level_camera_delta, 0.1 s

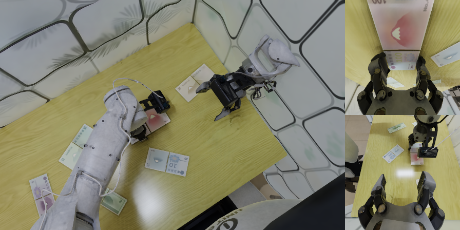R 98 762 209, -71 54 -44, -53 0 85, 89. L -117 900 170, 0 100 0, 53 0 -85, 74. Camera 912, 0 97 23, 100 0 0

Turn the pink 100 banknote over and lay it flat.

R500500500500500500499 L499499501499500501513
